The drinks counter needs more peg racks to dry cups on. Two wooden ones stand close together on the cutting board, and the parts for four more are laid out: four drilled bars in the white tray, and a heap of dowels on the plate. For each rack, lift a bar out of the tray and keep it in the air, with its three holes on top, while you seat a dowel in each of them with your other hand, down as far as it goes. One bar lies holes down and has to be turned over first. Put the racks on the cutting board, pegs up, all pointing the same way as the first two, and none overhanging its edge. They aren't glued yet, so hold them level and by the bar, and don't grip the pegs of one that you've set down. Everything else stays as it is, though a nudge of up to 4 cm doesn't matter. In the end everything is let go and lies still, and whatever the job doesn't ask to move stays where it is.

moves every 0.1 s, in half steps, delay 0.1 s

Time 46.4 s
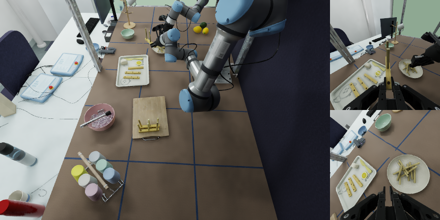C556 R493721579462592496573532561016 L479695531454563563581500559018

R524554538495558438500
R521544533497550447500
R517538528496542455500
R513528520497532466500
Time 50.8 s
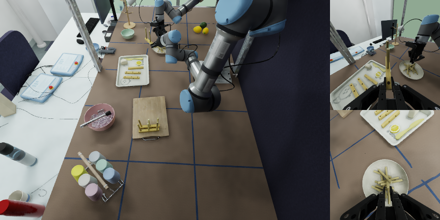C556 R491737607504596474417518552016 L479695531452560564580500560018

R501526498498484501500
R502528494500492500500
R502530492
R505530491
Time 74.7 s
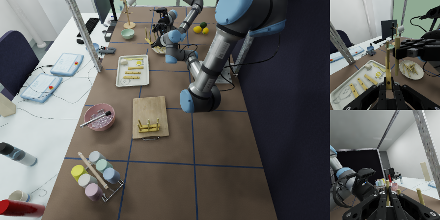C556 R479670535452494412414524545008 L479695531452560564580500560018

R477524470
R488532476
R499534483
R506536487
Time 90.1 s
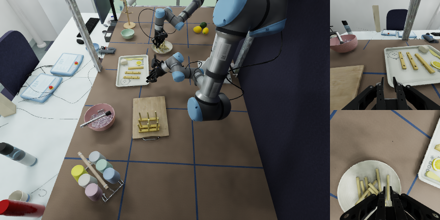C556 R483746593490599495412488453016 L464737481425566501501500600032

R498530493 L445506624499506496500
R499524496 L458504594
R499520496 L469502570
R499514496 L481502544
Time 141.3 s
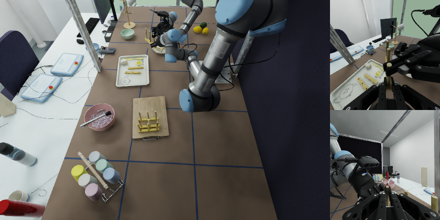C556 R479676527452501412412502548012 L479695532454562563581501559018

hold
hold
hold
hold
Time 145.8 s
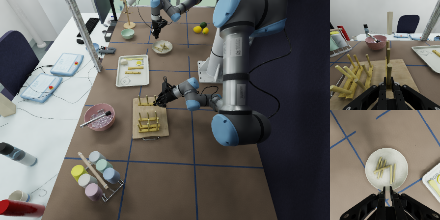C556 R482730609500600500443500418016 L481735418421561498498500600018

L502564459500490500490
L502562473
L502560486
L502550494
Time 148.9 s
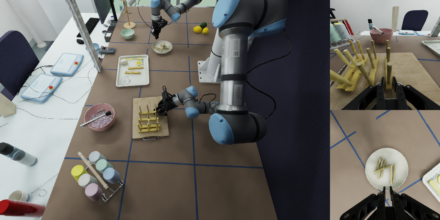C556 R482731609500600500443500418016 L481749412421561494492500600032

hold
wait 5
L504496501
L510494501
L526482503
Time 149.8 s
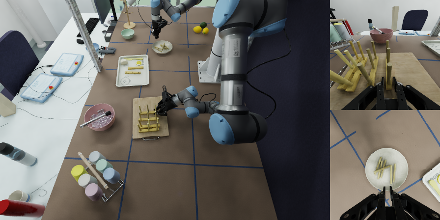C556 R482731609500600500443500418016 L481749412422562494492500600032

L542470506
L554452528
L561438549
L544428592
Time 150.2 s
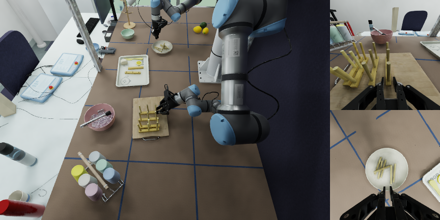C556 R482731609500600500443500418016 L485745413421562494492500600032

L527424629
L501434661
L480446682501502498500
R506508495496500501500 L460466693501504498500
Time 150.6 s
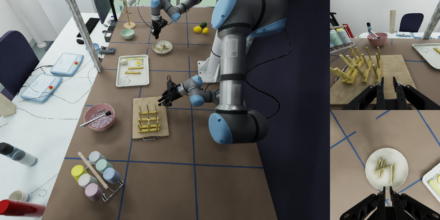C556 R482731609500600500443500418016 L489737426422562494492500600032

R510516488491502504500 L443482694501506496500
R520532475481502507500 L432494695501508496500
R531548465472502509500 L426504695500508494500
R536558456468502511500 L424508695500508494500
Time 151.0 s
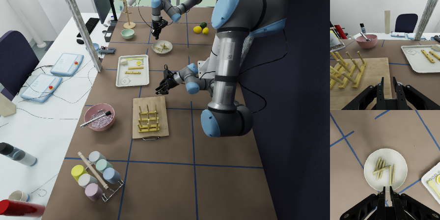C556 R482732607498600496443496418016 L483734449422563495494500600032

R541564454463502512500 L422510696500508494500
R535560458468502511500 L420510695500508494500
R529554467474502509500 L420510695500506494500
R519548477484502506500 L420510695500506494500
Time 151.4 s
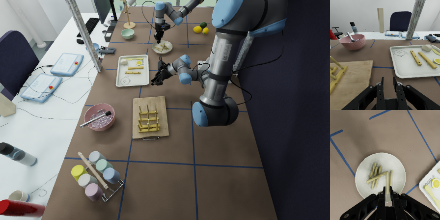C556 R486739602493598483443482420016 L474735473424565498498500600032

R511542482491502504500 L420510695500506494500
R506538487 L425510684500506494500
R503536490 L431508671500506494500
R500532492 L440506647501506496500
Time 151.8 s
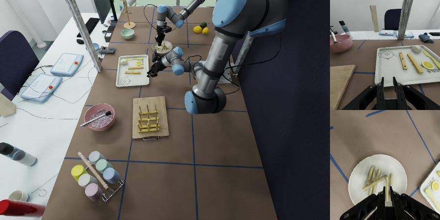C556 R488744600491597478442477422016 L464737495426567500500501600032

R500530492 L450506627501506496500
R500526494 L462504595
R500522494 L473504571
R501516496 L482502547
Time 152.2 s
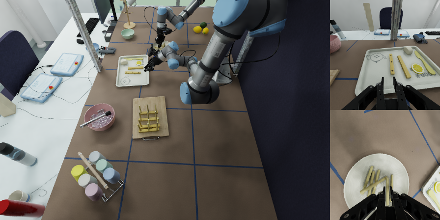C556 R488748599491597477442476422017 L458737511427568502502500600032

R501510496 L490502528
R501506496 L493500517
R502502499 L497500510
R502502499 L498500506
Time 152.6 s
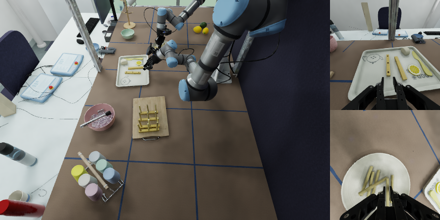C556 R487749598491597477442476422017 L456738515427568502503500600032

hold
hold
hold
hold
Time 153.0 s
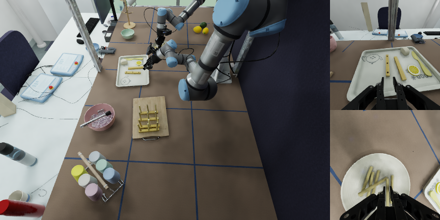C556 R488749598491597477442476422017 L456738516427568502503500600032

hold
L492508500
L484516499
L469530499
L456540500
L448548499
L444552500
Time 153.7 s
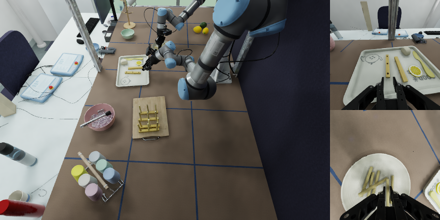C556 R488750598491597477442476422017 L453741516427568502503500600032

L450548500
L456542500
L463534499
L466530501
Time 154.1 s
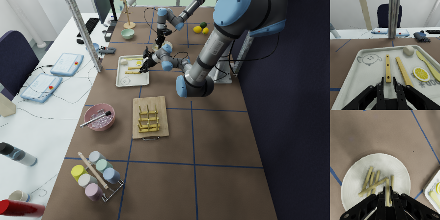C556 R488750598491597477442476422017 L447747516427568502503500600032

R499504498 L473524500
R499508498 L475522501
R499508498 L479518500
R499508498 L483514501
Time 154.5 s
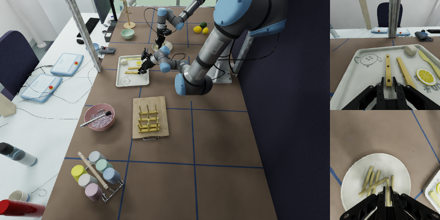C556 R488750598491597477442476422017 L443750516427568502503500600032

R501506498 L489510501
R501504498 L494506500
L496504501
hold
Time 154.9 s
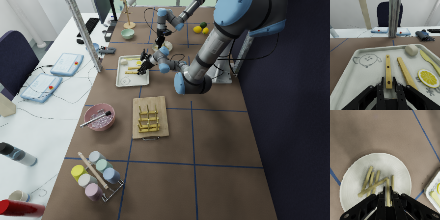C556 R488750598491597477442476422017 L442751516427568502503500600032

hold
hold
hold
hold
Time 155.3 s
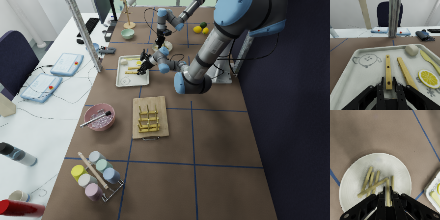C556 R488751598491597477442476422017 L442752516427568502503500600032

R500500500500498500484 L500498500500500500468
R501500498500498500484 L500498500500500500468
R501500498500498500484 L500498500500500500468
hold
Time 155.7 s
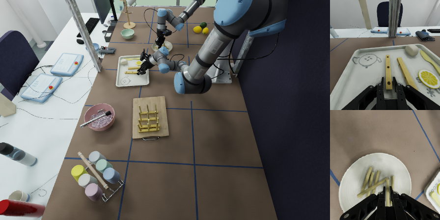C556 R488751598491597477443476422011 L442752516427568502503500600028

R502500501500500500494 L500500500500500500476
R502500501500500500493 L500500500500500500482
R502498501500500500492 L501500498500500500482
R500496500500500500492 L501498498500500500482
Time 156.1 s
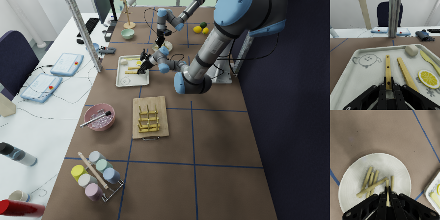C556 R488751598491597477443476421008 L442751516427568502503500600018

R500486500 L501490498
R500476500 L499484498
R499452502 L499466498
R497428503 L499450498
R495396494490508497492 L506426502500504500490
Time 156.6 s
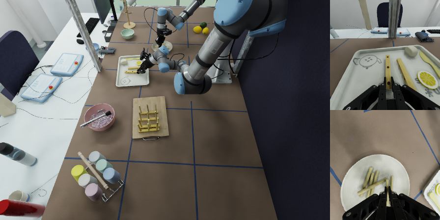C556 R488748598491597477443476421008 L442749516427568502503500600018

R492370485483514493492 L513406504500510500490
R486360469469528487492 L537386515500526500490
R479354456456540481492 L558372523500540500490
R476360445446548478492 L582364532500558500490
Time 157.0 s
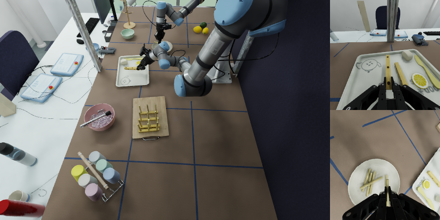C556 R487734596492595471438473426008 L443739517427568506508500600018

R474366438440552476492 L601360540500570500490
R473372436437554473492 L612358545500578500490
R473376436435556473492 L619356548500582500490
R471378435433556472492 L619362548499582502490
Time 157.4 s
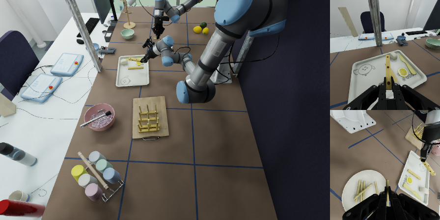C556 R484718588493587451422464449008 L454722522432569525534500594018

R471378435433556472492 L618366547499580502490
R471378435433556472492 L607380542501572502490
R470378437433556472492 L596392536502566501490
R470378437433556472492 L581410530502554501490
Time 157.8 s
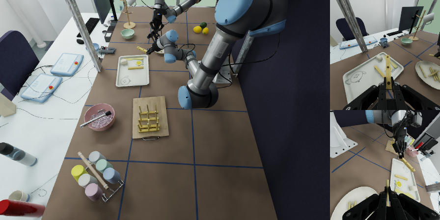C556 R481704580488571431409464480008 L468706527443569545563500578018

R470378437433556472492 L567426526500546500490
R469378437431556471492 L549446518500534500490
R471378435431556471492 L535460515500524500490
R466380430431556471492 L521476508500514500490
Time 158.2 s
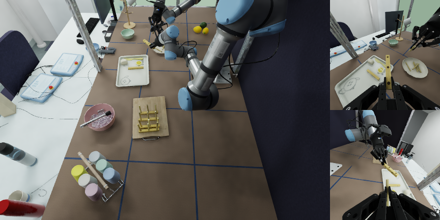C556 R477690573476552418404474511008 L476697530454569556577500564018

R464380423431556471492 L511486505500508500490
R458408408442548477492 L506494502
R451438398452540480492
R450470400467526486492
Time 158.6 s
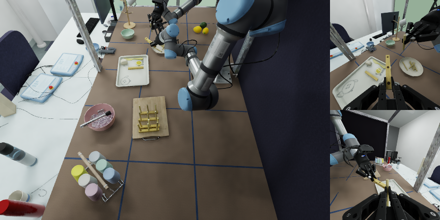C556 R473677563461533414408491538008 L478694531456568558580500560018

R452496407479516492492
R463508429489508495492
R472510448494504498492
R482508468
